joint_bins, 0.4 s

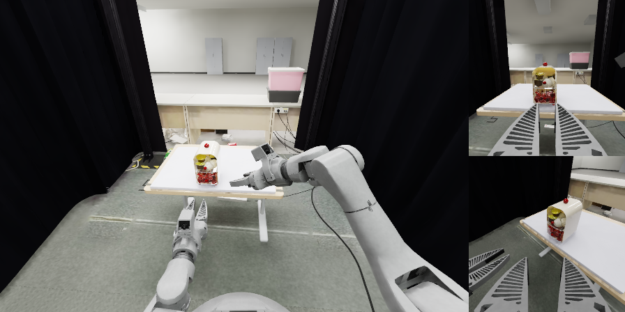R joints -51 -17 -18 -123 9 -78 27, 469 7 242, 60 54 -59, 67 -74 0, 64. L joints 94 -2 7 -105 4 -4 6, 438 168 150, 99 0 -10, 0 -100 0, 29. Base. Camera -119 27 684, 87 0 -50, 0 -100 0

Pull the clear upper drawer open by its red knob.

128 128 128 128 128 128 128 139 128 128 128 128 128 128 128 64 142 121 131
